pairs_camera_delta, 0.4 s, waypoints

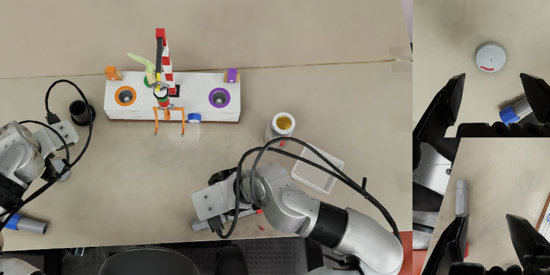R 18 111 804, -46 23 86, -31 -95 8, 43. L -330 57 885, 0 30 95, 56 79 -25, 66. Camera 924, 0 -29 -96

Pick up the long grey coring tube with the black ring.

R: position x=+18 y=+33 z=+50 rotation rx=-12.1 ry=+25.0 rz=-3.7 grip=-1 | L: position x=+0 y=+1 z=+1 rotation rx=-0.1 ry=-0.2 rz=-0.1 grip=+1
